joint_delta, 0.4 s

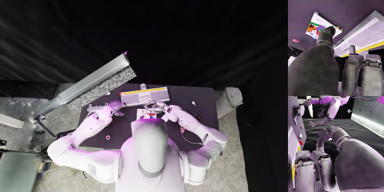R joints 53 -46 16 95 -31 4 -3, 406 18 175, -26 97 -2, -78 -20 59, 18, tips -42 -82 196, -42 -110 197, -26 -79 97, -5 -80 91, 14 -85 82. L joints 54 -75 19 114 -106 7 -10, 402 205 122, 3 -24 -97, 99 -15 6, 55, tips -48 71 195, -48 138 196, -22 83 95, -3 85 90, 15 90 78. Camera 7 29 1301, 40 1 -91, 1 -100 -1

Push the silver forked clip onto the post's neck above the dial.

R500500500500500500500482i500500500 L639565462553400514582502t500500500i500500500m500500500
